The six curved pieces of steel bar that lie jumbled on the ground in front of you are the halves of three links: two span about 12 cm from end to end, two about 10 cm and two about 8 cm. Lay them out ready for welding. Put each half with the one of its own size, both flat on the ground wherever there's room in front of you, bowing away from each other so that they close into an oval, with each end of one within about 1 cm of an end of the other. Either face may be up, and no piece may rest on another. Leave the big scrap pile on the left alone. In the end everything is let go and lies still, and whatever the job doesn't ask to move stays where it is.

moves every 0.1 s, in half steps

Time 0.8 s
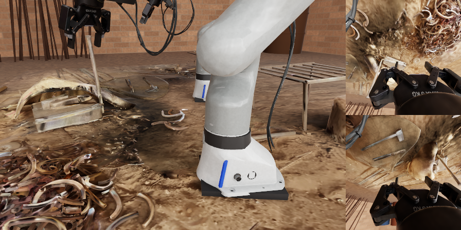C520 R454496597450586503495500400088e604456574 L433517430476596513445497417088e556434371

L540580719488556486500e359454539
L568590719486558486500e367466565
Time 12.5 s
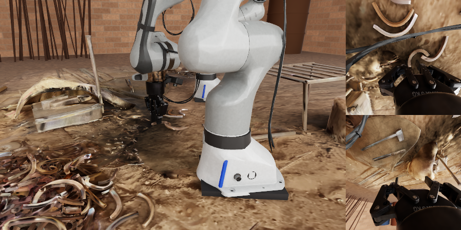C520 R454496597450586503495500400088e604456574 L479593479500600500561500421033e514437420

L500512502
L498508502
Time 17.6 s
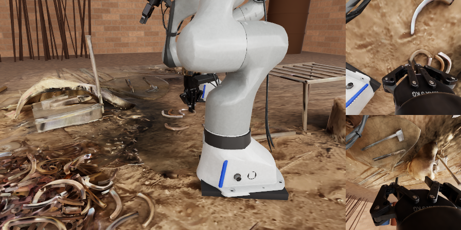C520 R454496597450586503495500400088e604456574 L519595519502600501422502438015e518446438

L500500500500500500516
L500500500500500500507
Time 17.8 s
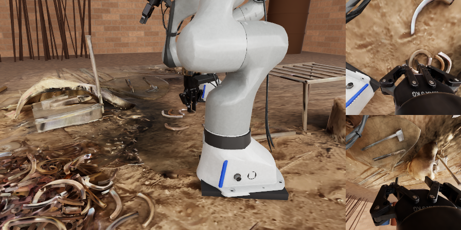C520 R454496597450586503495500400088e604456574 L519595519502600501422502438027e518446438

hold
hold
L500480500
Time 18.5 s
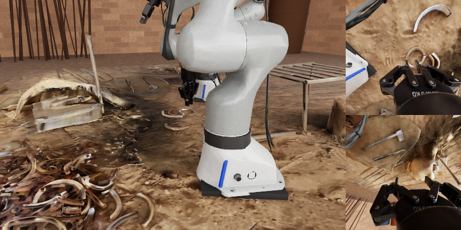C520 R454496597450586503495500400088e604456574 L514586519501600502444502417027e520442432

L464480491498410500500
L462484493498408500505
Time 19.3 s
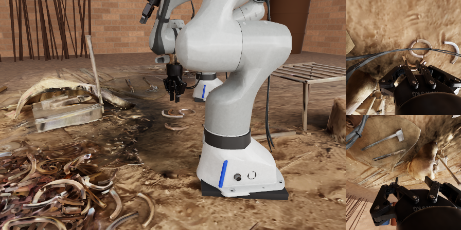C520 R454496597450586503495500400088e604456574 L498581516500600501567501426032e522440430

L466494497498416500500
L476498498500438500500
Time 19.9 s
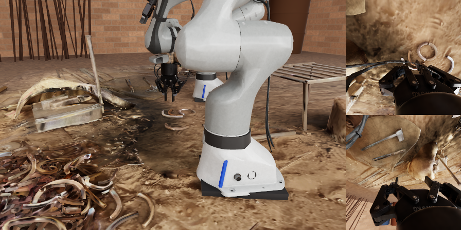C520 R454496597450586503495500400088e604456574 L492580515500600500594500466032e523441430

hold
hold
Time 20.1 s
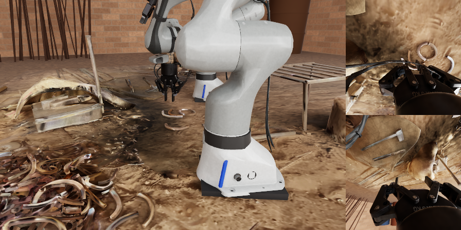C520 R454496597450586503495500400088e604456574 L492580515500600500594500466032e523441430

L504514508
L506530516
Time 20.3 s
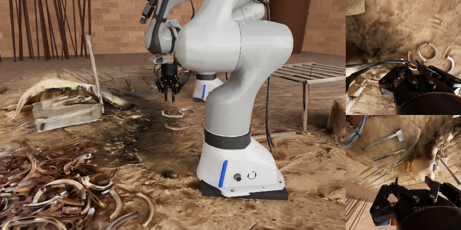C520 R454496597450586503495500400088e604456574 L493582516500600500594500466032e523442432

L508546520
L506550520
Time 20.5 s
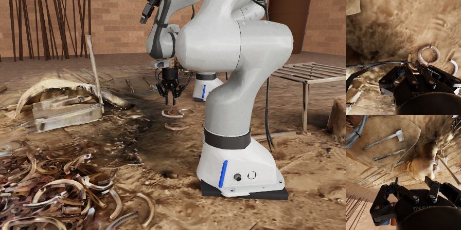C520 R454496597450586503495500400088e604456574 L493587518500600500594500466032e523444436

L502538510
L500530506
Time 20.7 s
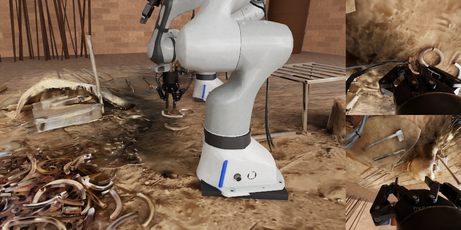C520 R454496597450586503495500400088e604456574 L494590519500600500594500466032e523446438

L500520502
L500516502
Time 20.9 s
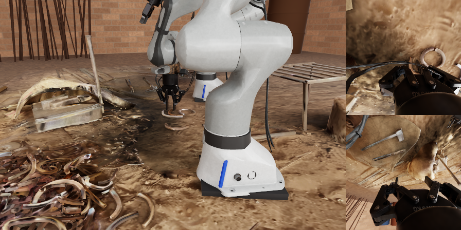C520 R454496597450586503495500400088e604456574 L493593519500600500594500466032e523448440

L500512502
L500510500
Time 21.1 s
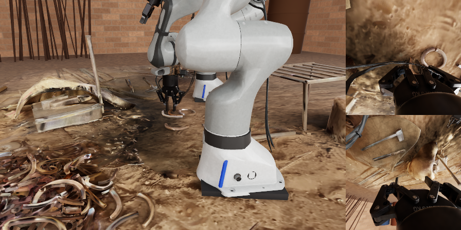C520 R454496597450586503495500400088e604456574 L493594519500600500594500466032e523448441

L500508502
L502506502
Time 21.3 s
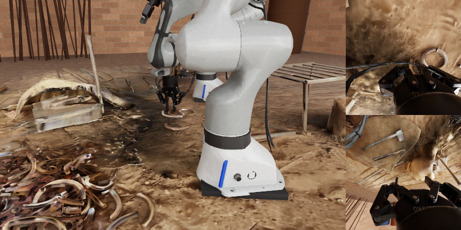C520 R454496597450586503495500400088e604456574 L493595519500600500594500466032e523449441

hold
hold
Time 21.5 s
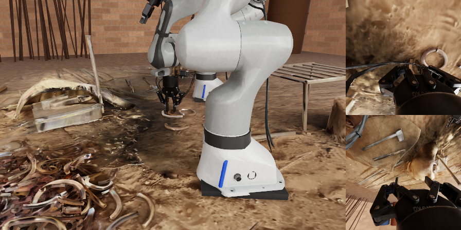C520 R454496597450586503495500400088e604456574 L494595519500600500594500466032e523449441

L500500500500498500469
L500500500500498500469
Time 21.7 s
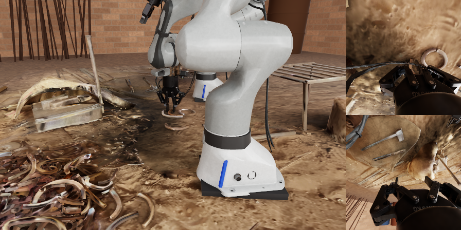C520 R454496597450586503495500400088e604456574 L494595519500600500594500466028e523449441

L500500500500500500473
L500500500500500500482
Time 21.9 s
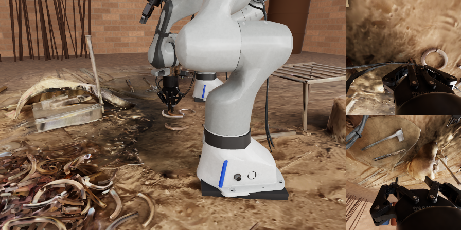C520 R454496597450586503495500400088e604456574 L494595519500600500594500466009e523449441

L500500500500500500492
L500500500500500500492
L500500500500500500492
L500484500
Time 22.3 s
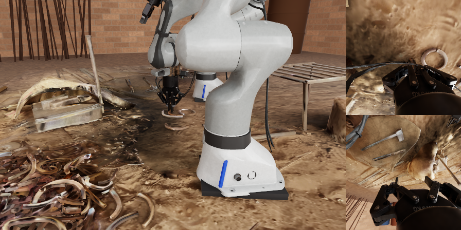C520 R454496597450586503495500400088e604456574 L494595519500600500594500466009e523449441

L500468500
L506456484500524502492
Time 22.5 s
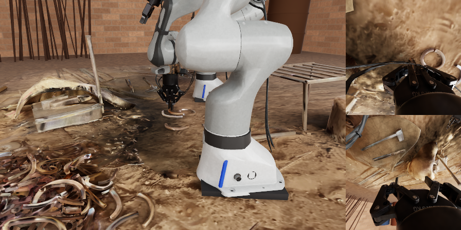C520 R454496597450586503495500400088e604456574 L494593520500600501594500466009e523448440

L513460464498546502492
L521476446500568500492
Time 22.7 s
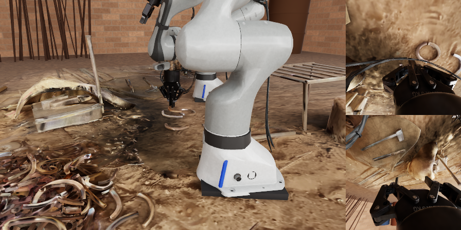C520 R454496597450586503495500400088e604456574 L496588515499600500583500445009e523443434

L521486442500582500492
L519492440500586500492
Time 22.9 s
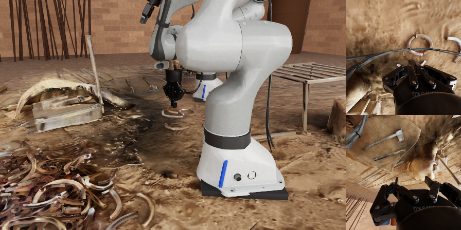C520 R454496597450586503495500400088e604456574 L497587511500600500568500427009e522441431

L521492440500588502492
L521490444500586500492
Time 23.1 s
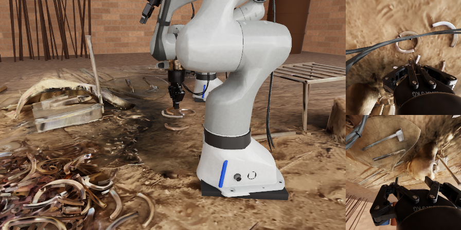C520 R454496597450586503495500400088e604456574 L500586504499600500533500406009e522438426

L521492444500586500492
L519494448500586500492
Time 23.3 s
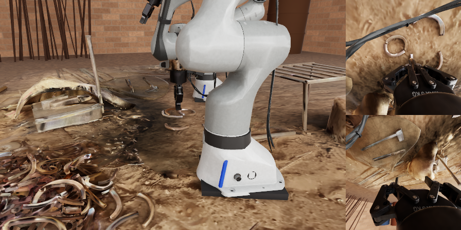C520 R454496597450586503495500400088e604456574 L502586499499600500509500400009e522436422

L519496452502586500492
L517498452502586500492
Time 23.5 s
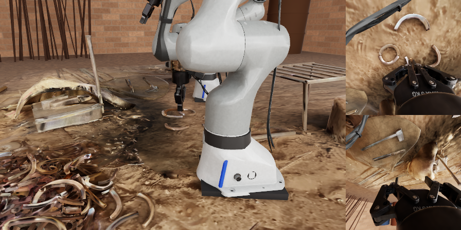C520 R454496597450586503495500400088e604456574 L504585494499600501469500405009e522434418

L515500454502586500492
L515500456500586500492
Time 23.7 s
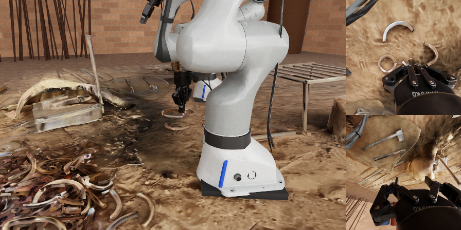C520 R454496597450586503495500400088e604456574 L506586489499600501440500420009e523433415

L515502458500586500492
L517506456502568500492
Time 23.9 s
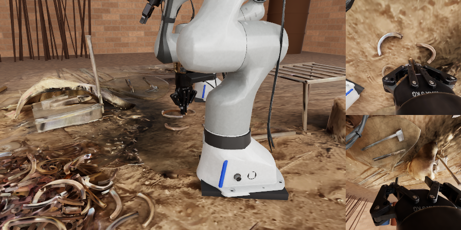C520 R454496597450586503495500400088e604456574 L507586486499600501422500437009e523432413

L519510450502550500492
L517514454500526500492
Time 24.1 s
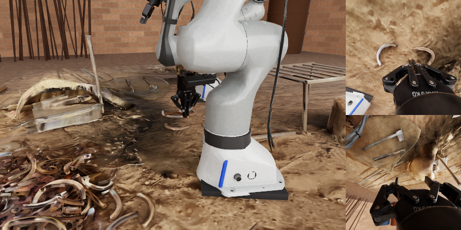C520 R454496597450586503495500400088e604456574 L510587480499600502411500455009e524432411

L513512466500506500492
L504506486
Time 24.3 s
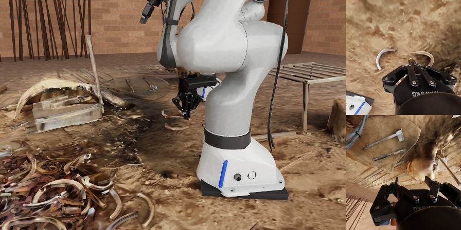C520 R454496597450586503495500400088e604456574 L510588477499600502410500456009e524432410

L502502494
hold
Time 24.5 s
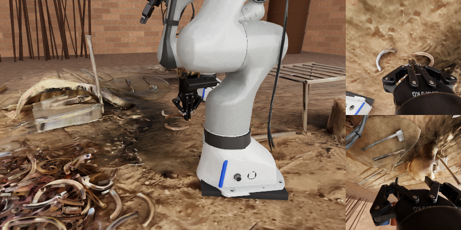C520 R454496597450586503495500400088e604456574 L511589477499600502410500456009e524432410

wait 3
L500510500500506500492
L498522502500510500492
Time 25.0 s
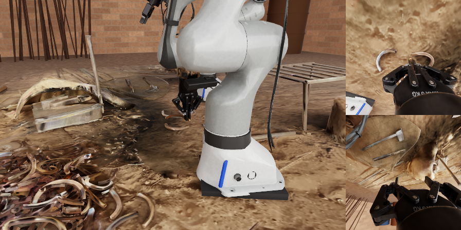C520 R454496597450586503495500400088e604456574 L511589477500600502409500458009e524432411

L498530502500508500492
L498526504
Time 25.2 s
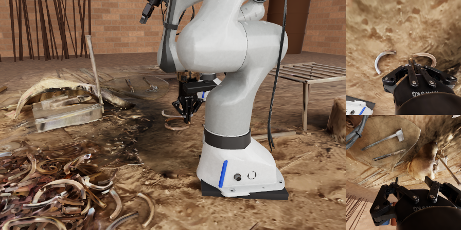C520 R454496597450586503495500400088e604456574 L511593477500600502408500460009e523433415

L498516500
L498510498
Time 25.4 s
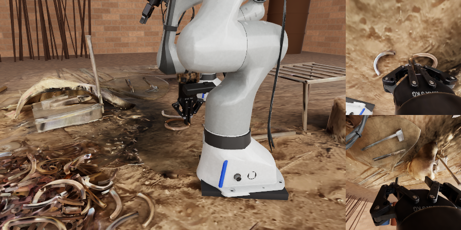C520 R454496597450586503495500400088e604456574 L510594477500600502408500460009e522434416

L498510496
L498508496
